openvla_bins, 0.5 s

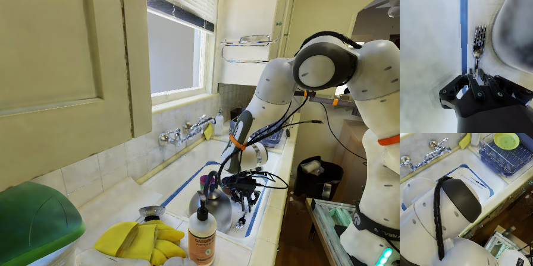R 212 344 876, 13 98 14, -86 4 51, 27. Camera 636, 3 -94 -33

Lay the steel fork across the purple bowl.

128 128 128 128 128 128 78
